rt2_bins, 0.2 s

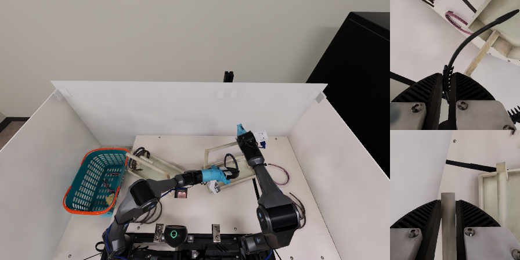R 429 -293 240, 57 -25 -79, -82 -27 -50, 17. L 300 -254 146, 23 -95 -23, 76 32 -56, 10. Camera -61 -38 923, 64 0 -77, 1 -100 1

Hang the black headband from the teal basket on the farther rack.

0 128 128 128 128 128 128 255 131 117 127 128 128 128 255
